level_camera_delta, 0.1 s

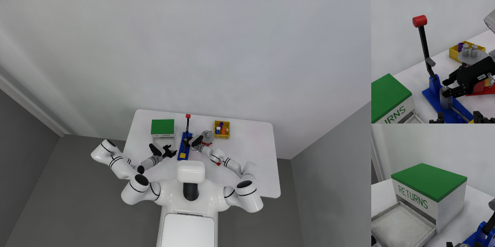R 3 1289 617, -55 57 61, 74 0 67, 35. L -89 1211 511, 53 58 62, 73 6 -68, 49. Camera 1379, 0 86 51, 100 0 0

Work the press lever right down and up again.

R499497502501500501501 L518482524504491499502
